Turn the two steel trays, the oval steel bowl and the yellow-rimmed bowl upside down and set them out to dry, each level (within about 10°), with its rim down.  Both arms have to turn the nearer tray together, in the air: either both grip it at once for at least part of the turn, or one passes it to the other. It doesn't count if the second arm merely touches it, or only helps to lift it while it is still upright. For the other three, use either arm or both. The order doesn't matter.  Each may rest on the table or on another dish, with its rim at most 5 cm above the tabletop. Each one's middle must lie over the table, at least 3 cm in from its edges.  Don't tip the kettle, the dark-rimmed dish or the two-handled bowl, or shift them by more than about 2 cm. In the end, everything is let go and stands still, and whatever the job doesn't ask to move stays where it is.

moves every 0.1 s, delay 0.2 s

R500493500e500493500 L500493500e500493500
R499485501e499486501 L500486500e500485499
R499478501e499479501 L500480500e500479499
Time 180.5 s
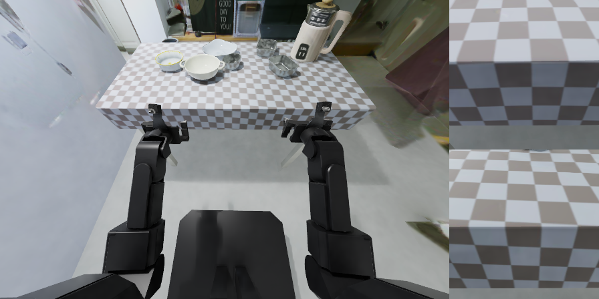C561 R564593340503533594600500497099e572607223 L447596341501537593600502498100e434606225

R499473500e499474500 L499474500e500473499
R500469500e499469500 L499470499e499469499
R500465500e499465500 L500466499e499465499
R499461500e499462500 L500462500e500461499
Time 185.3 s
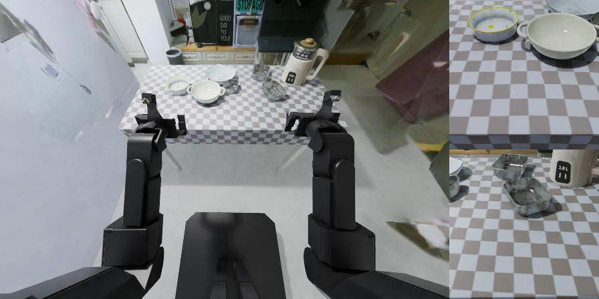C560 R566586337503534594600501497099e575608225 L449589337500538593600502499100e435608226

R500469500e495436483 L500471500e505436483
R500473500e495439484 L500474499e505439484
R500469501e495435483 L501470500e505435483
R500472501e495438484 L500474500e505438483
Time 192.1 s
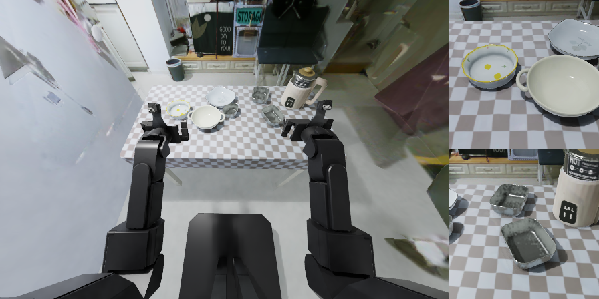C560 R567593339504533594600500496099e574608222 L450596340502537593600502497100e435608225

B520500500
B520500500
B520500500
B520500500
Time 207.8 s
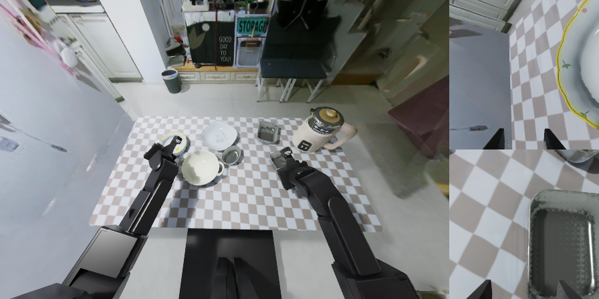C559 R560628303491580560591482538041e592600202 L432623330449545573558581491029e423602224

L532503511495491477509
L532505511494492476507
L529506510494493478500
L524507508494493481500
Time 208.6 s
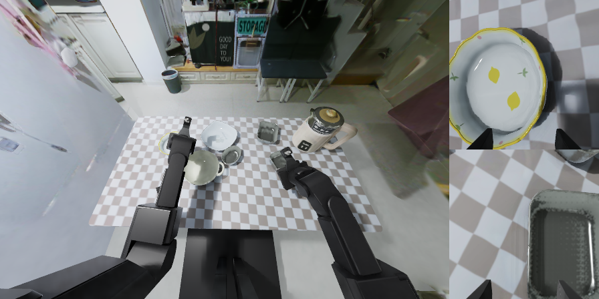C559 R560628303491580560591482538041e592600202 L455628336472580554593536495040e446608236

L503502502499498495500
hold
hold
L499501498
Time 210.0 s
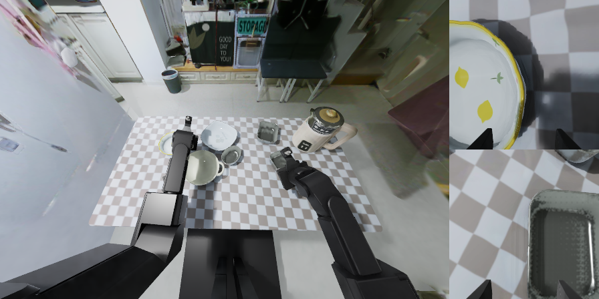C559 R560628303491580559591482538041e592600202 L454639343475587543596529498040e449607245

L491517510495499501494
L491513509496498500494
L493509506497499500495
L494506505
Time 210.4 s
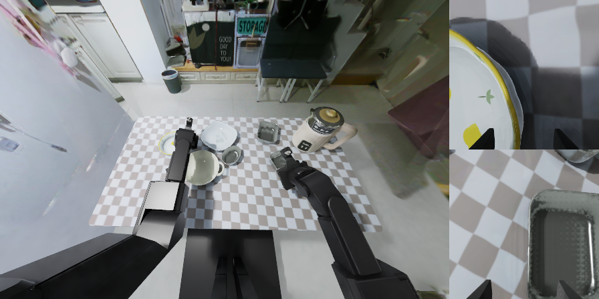C559 R560628303491580559591482538041e592600202 L453647346475590536596528497034e449606251

L496502503
L496499502
L496497502e492497503
L497497502e491497503
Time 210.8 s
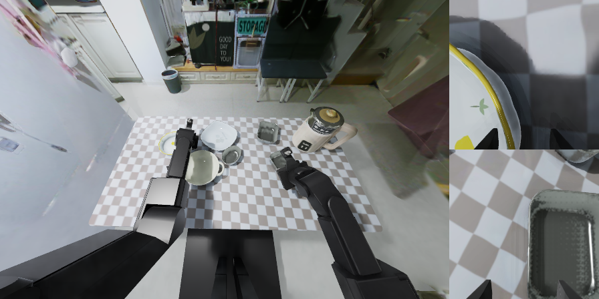C559 R560628303491580559591482538041e592600202 L452649347475590534596528497033e449605253

L494496502500501503490
L497497502500500501490
L500498501500500501473
L499499500500500501478
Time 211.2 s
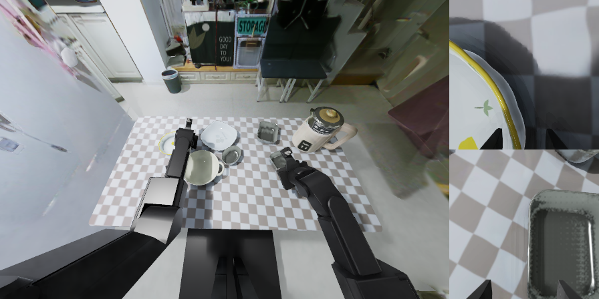C559 R560628303491580559591482538041e592600202 L452649348475590535596528497022e447605254

L500500499500500500492
L500500499500500500495
L499490499502498496495
L498480500504497492495
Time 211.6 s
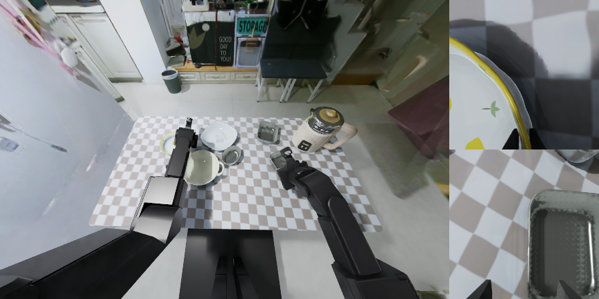C559 R560628303491580559591482538041e592600202 L452648348474590535596529497007e447605254

L496467502509495486495
L492459504512493482495
L487456506515492480495
L487458506516491478495
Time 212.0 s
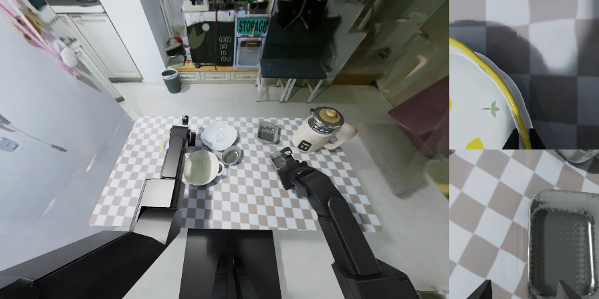C559 R560628303491580559591482538041e592600202 L452642347490592539600509503007e447606251

L486460505515490478495
L487463503515491479495e499501488
L490467503515491478495e500502488
L489471502514491479495
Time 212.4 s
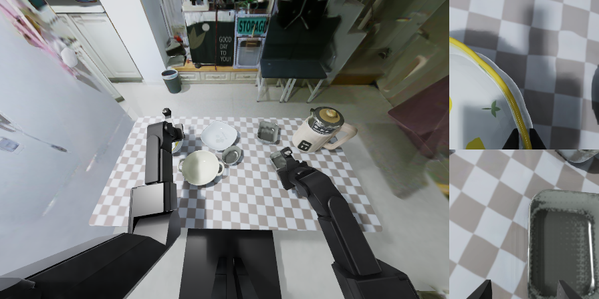C559 R560628303491580559591482538041e592600202 L449628350516582555595473514007e447607247

L485473502514490478495
L489475502514491478495
L493478502514491478495
L494482501514491477495
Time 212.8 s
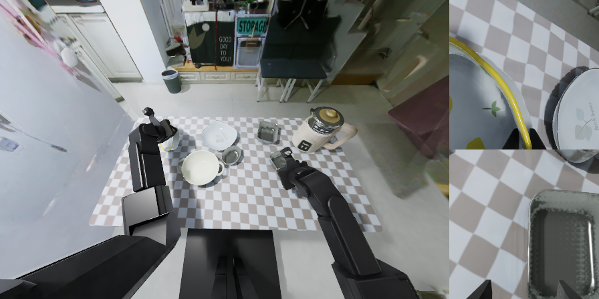C559 R560628303491580559591482538041e592600202 L445619351533563570579441516007e448608243

L492487501513491476495e509501491
L492493500511492476495e506501492
L492498499510493478495
L490497500512491477495
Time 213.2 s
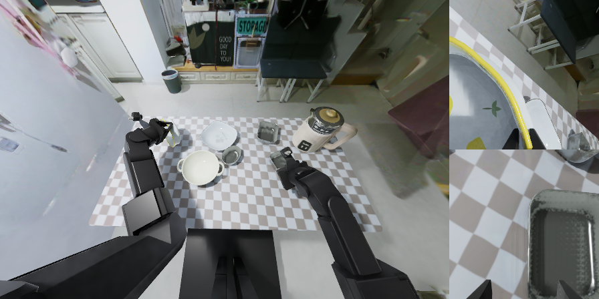C559 R560628303491580559591482538041e592600202 L443613352542536583552415510007e453609241

L494502501511491476495
L495504502511492475495e510500499
L494505503511493477495e504499501
L495508502510494481495
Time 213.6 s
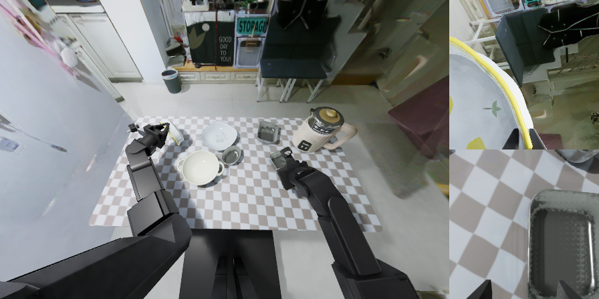C559 R560628303491580559591482538041e592600202 L439613352539506592518402499007e456609239

L494509502508494483495
L495506504507495485495
L500501505506496489495e500498504
L500500504504497492495e497499502
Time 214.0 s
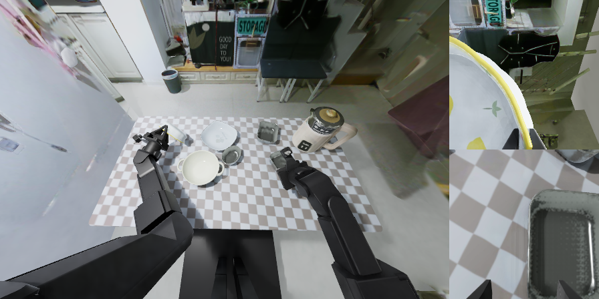C559 R560628303491580559591482538041e592600202 L436617353531487594495401488007e457609240

L504499501502500497495
L498498499
L497494499
L497494499
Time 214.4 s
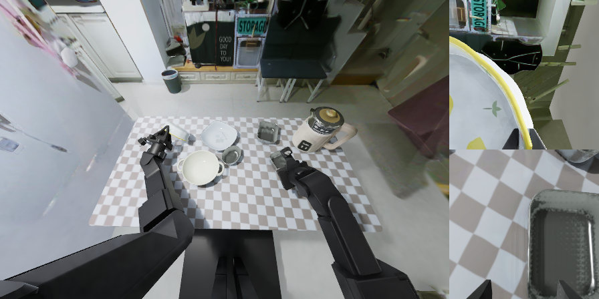C559 R560628303491580559591482538041e592600202 L438619354528483594488402486007e458609241

L497494499
L497494499
L497494499
L498495500
L499497500
hold
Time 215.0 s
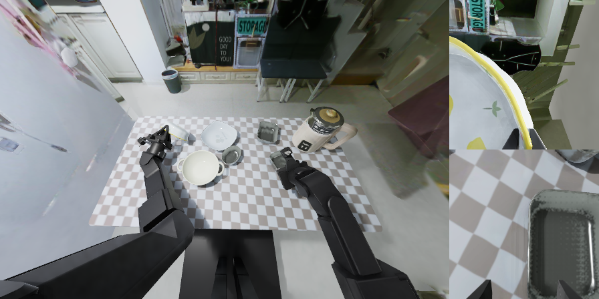C559 R560628303491580559591482538041e592600202 L437617354528482594488402485007e458609241

hold
R500511511497501499500 L500504500
R500523521494502498500 L500509500
R497529528493502498500 L500515500
R495527527494502498500 L501515501
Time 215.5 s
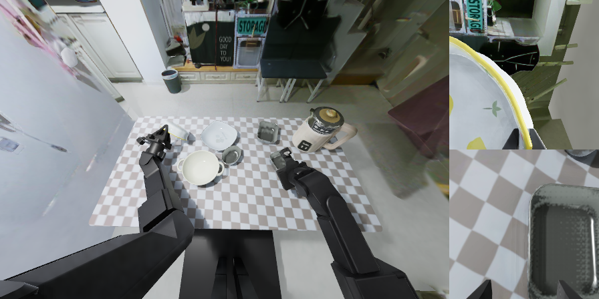C559 R561633306494583556591481538041e592601206 L437617353528480594490402483007e457609241

R490526521494502499500 L502510502e490498500
R489524518494501500500 L501506503e489498500
R491517516496501500492 L503506500498502502509
R492514514496501500492 L502507497497501501500
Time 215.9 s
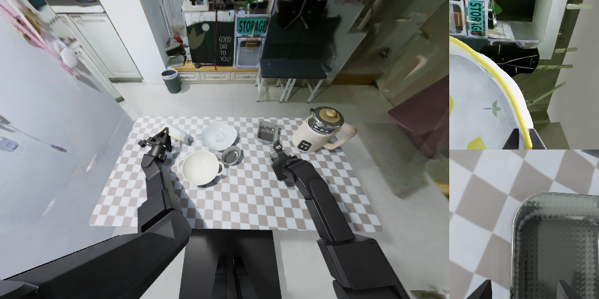C559 R562643314498587549590480538041e590604216 L436621353527481594489402483007e455609241

R490509510497501501495 L499508493494501502514
R490506508 L496507490492501505500
R491502505 L493510485490501508500
R491499504 L492514483488501508496
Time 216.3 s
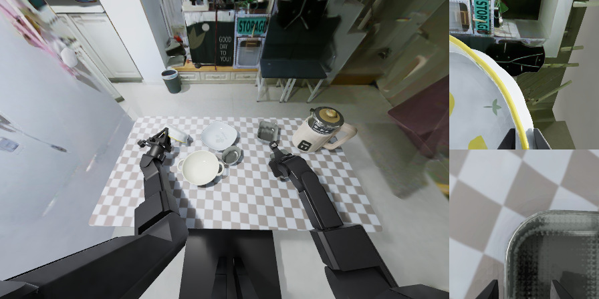C559 R562648317500589545591481538033e588605221 L435622352528487595492401488019e452609238

R491496504 L492515483487500509504e486499477
R491496504 L492514484487500510505e485498478
R491496504501500501489 L494520483486502511511
R491496504501500501489 L494520485487501509508
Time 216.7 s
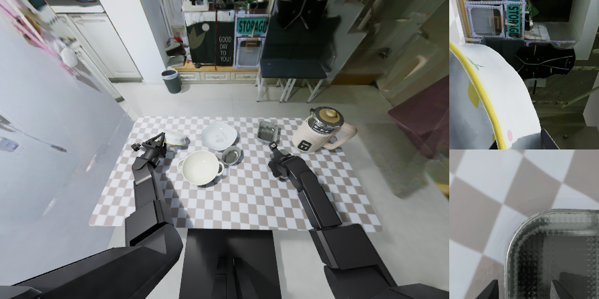C559 R562649317500590545591481538033e588605222 L431628346528507596504400506023e449609231

R492497503501499502473 L496521488486501509511
R497498502500500501479 L496522490486501510508
R500499500500500500492 L498520493488501509512
L499520494488500508509
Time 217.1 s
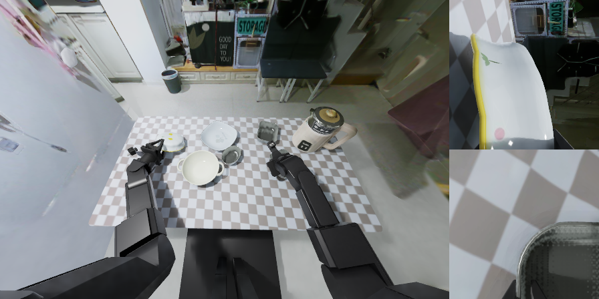C559 R560648318500589545591481538002e587605222 L428636341526528592518404524037e445609227

R498488500500501502500 L501519495489500507512
R496477500500501504500 L502516496491501506508
R492455504501502510498 L501512497494501504513
R491437507503504514498 L500508497496500503509
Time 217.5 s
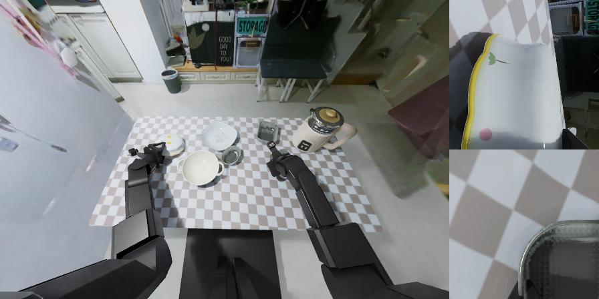C559 R559647317498590543591484538002e586605222 L427642340523542588527411536052e443608226

R488434512505506520498 L498504495497500502516
R483441509504507526498 L498500494498500501512
R484455507502508526498 L494499490498500501507
R485462506502508526498e493501501 L491502486
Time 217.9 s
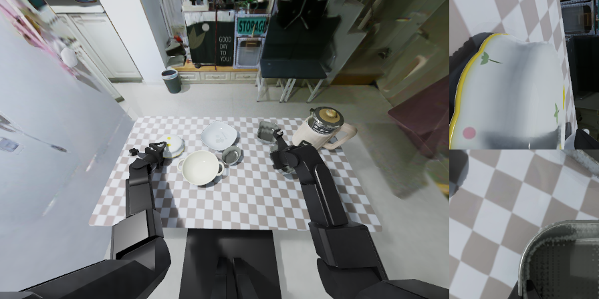C559 R552627318474587543594512532002e584606223 L427643339521545587529412538071e442608225

R485466506501507526498e496500500 L488503483
R487468504501506524498 L487504482
R487468505501508525498 L486500480
R482467504501508527498e488502496 L483497478
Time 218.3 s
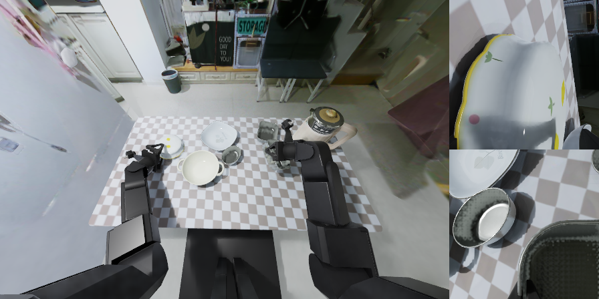C559 R544615319447572546585547524002e579608224 L424643334522546586530413539072e441608221

R483467503500507527498e493500496 L481487476
R485471500500505524498 L481481475
R486472501501506523498 L504478482502504498500
R485473502500507524498e484501493 L525480490504509495500
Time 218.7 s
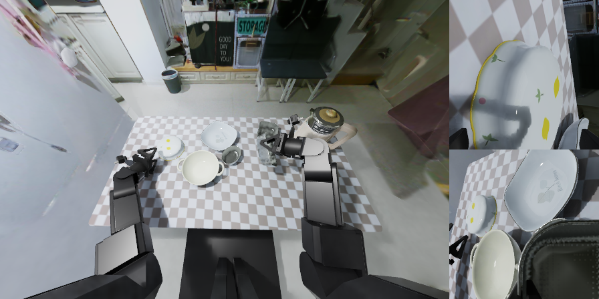C559 R535604322428547551562577517002e572609223 L418638326522546586529413539072e439607216

R489478500499506520498e496499493 L546480494505514492508
R492485497500503513498 L557477494506517491508
R494486496501502510498 L563477493506518490509
R496489497500502507498 L561477493506518490505
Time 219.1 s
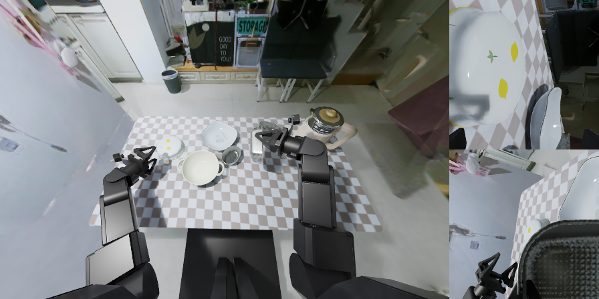C559 R530596323421524557537592512002e567609222 L431626323542535584528407525079e440606211

R499491498500502505498e507498496 L561477494507517490507
R504494499e515498497 L562479493506517490505
R502498495 L565484493506517490507
R505499496 L565487493506517491505
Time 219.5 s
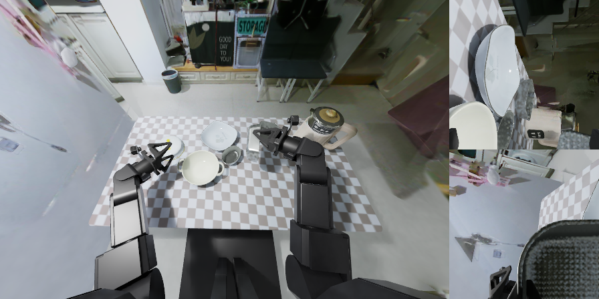C559 R527593324421517558528595511002e565610221 L454615321566519573519402509087e444607211

R503498496 L567491494505517490507
R503498496e515497497 L567492495505517490505
R503498497e516497499 L567497497505516490507e504502514
R503499498 L567501498504516490505e500502518
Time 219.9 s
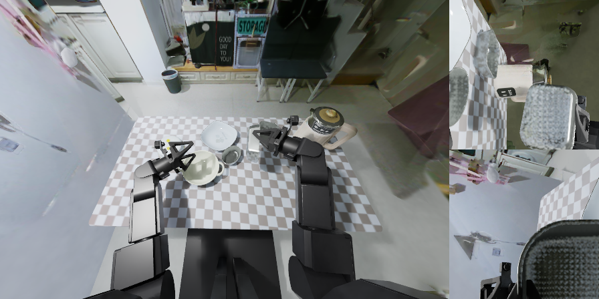C559 R528592323421517559528595511002e568609221 L479609317583504555508401494095e449608213

R500498500 L563508495502517493500
L554506498502514493500
L546504500501511493500e502501521
L543503499500510494500e498500520
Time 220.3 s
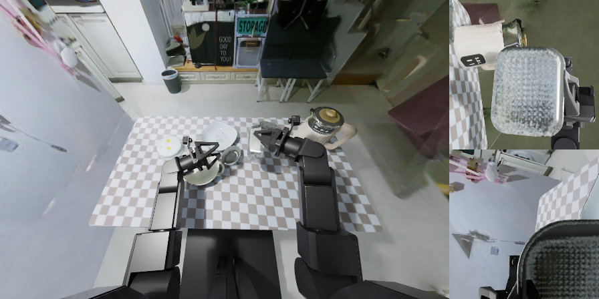C559 R528593323421518558530594512002e570609221 L501607315592490537495401484100e451609219

Re508498500 L530508497500508498500
Re508498500 L519508500499505498500
R501500498 L512507500498502499500e497499508
R502500500 L508505501e495499505
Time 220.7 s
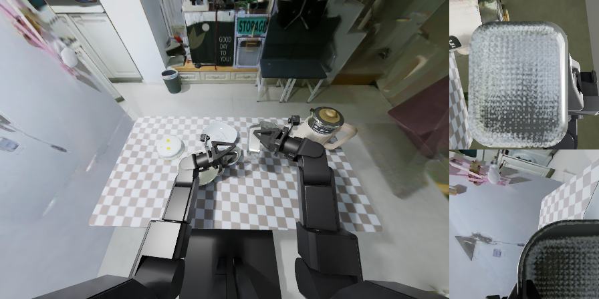C559 R528592323421517558530595512002e571609221 L513607314595483527487402482100e452609224

L504506499498502501500
L501506501
L501505502
L501505502
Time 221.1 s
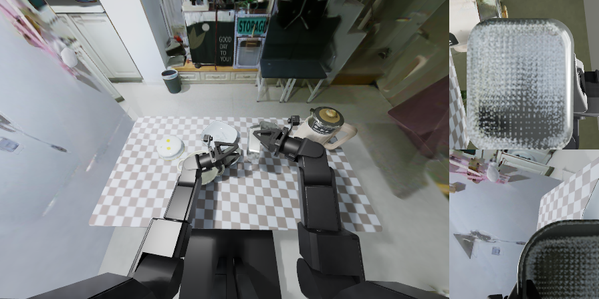C559 R528592323421518558530595512002e572609221 L515606313595482526486403482100e451609225

L501503501
L501502501
hold
hold
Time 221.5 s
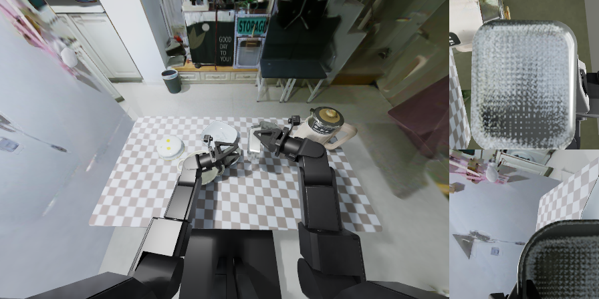C559 R528593323421518558530595512002e572609221 L515607314595482526486402483100e451609226

hold
hold
L511496502
L522494505502499500500
L528492506
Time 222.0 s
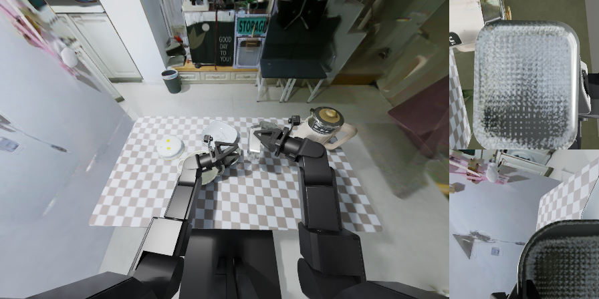C559 R528592323421518558530595512002e572609221 L516608314595483526487402484100e452610227

L530491506e505499515
L522494505e497498515
L517497501
L508500502
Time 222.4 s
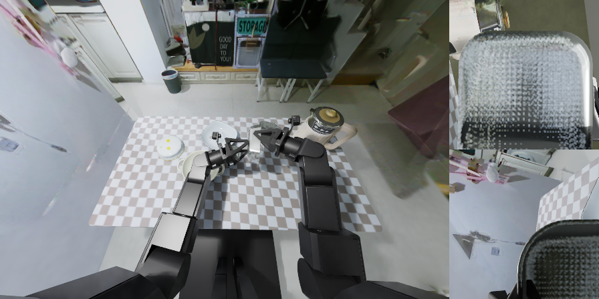C559 R528592323421518558530595512002e572609221 L527605316595482526486403481100e455610230

L508499501
L507499501e491498508
L506498500e488498509
L502499497501502501460
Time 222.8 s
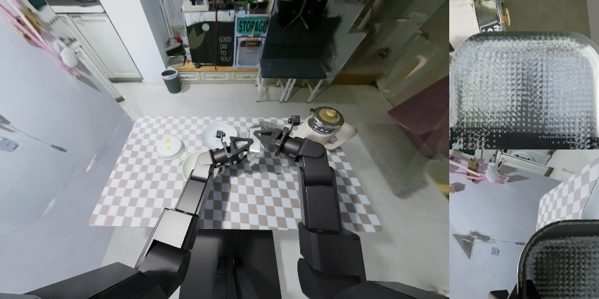C559 R528592323421518558530595512002e572609221 L529605318594481528486403482100e454609233

Re505498500 L498500499500501501460
Re505498500 L498500500500500500460
L498499500500500500460
R501499500500500499524 L498500500499500500460
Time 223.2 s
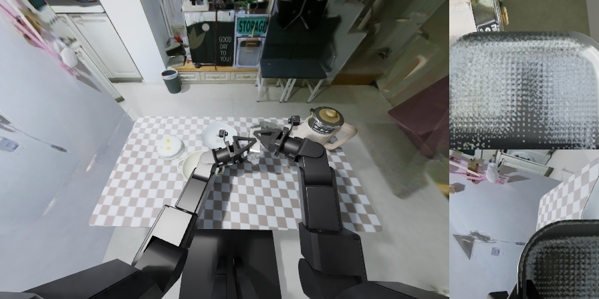C559 R528593323421518558530595512002e573609221 L530605317595482526487403482098e452609235

R501499500500500499524
R504497498501500500519 Le490498504
R507497496 L501498499e490498505
R519495488 L490501494
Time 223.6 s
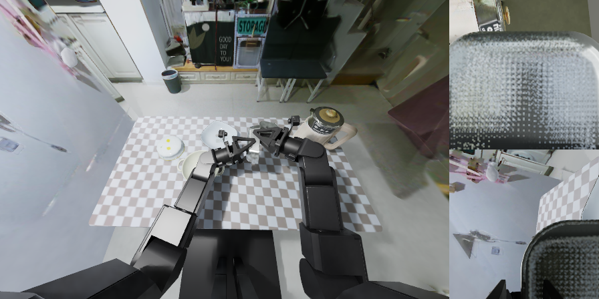C559 R528593323421518558530595512025e574608220 L529605318594481527486402483098e450609235

R530493481 L479500493501500501490
R534499480499504490500 L464504484505501510490
R529506481498506482500 L456507474508503519490
R510510489498506477500 L455506469510504524490
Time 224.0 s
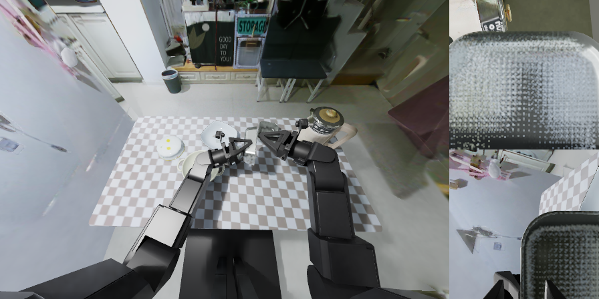C559 R537593317422522559534593510026e579607216 L523607315596487524492402481098e442608233

R494514497497506474500 L459500469511505524490
R479514500497503475506 L462498468512506524490
R478512503498503475506 L462498468512506524490
R478518504498504475507 L461500467511506524490
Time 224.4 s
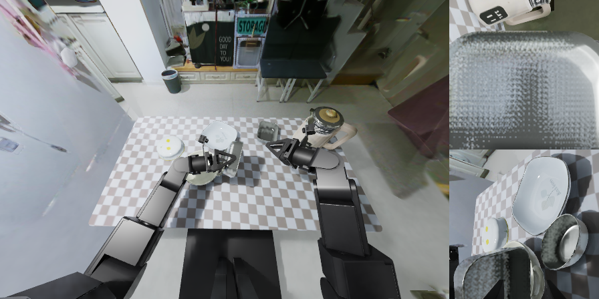C559 R539602314444554563567574497028e583606215 L505612303596521517525409466098e423602226

R473523504497503477505 L462500466511506524490
R469535505495503479506 L462500467511506524490
R464543507494503480500 L463499467511507523490
R466544505493503483500 L463499467511507524490
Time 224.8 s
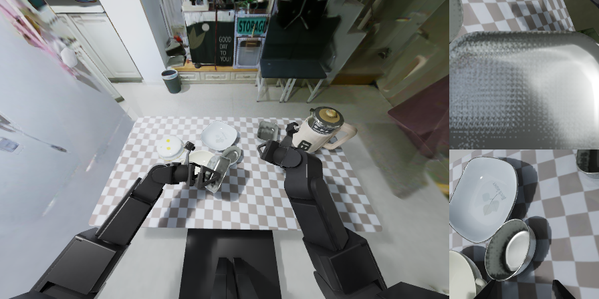C559 R535611317475572565590542487036e579607225 L488616292584553515553431451098e406592219

R469541504494502486500 L464500467511507524490e472467474
R479530504496502489500 L467499466510507522490e476467473
R481523502496501493500 L468500467509506521490
R489510503498501496500 L469505469509506520490
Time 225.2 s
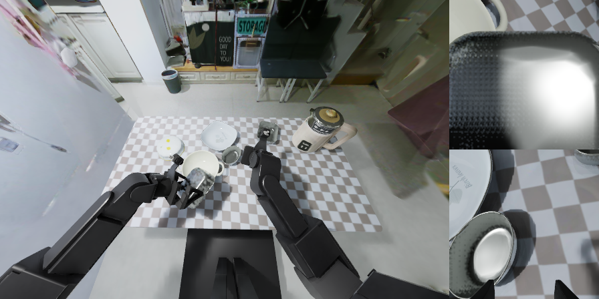C559 R526626318495580560596521481038e570609230 L471620280560577519568463437098e394580210

R491504502 L473510471508506518490
R494499502 L480522476505505514490
R495499501 L486530481504504510490
R495498502e502498508 L490536486501502506490
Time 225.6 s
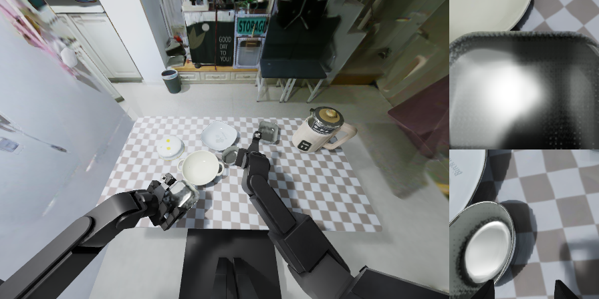C559 R525629319498581559596517479038e567609232 L458626271537589527570492429098e389571201

R494499502e503498509 L494540485498501503490
R495499502 L499536489
L501531491498500500490
R502501498 L502525494
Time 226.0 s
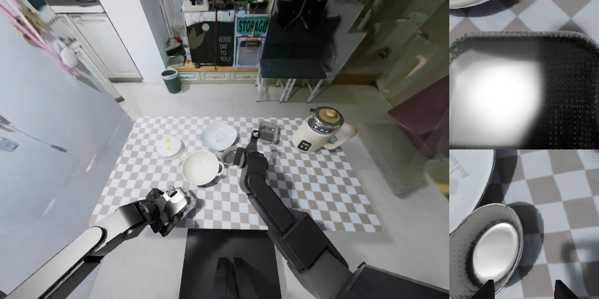C559 R523628320498580559596518480038e567609234 L454639269531590530569501427098e390571199

R502500499 L504521496
L504514499
Re506498506 L504510499
Re507498506 L505504500
